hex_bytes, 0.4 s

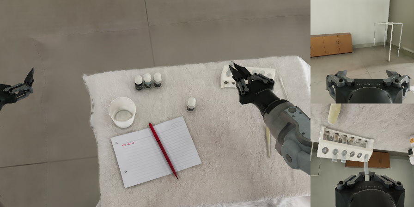R 198 863 516, -40 35 85, -91 0 -43, 11. L -359 862 523, 15 27 95, 99 2 -16, 102. Camera 957, 0 90 43, 100 0 0

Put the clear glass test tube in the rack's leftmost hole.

90080385E800800800FFF800800800800800800000
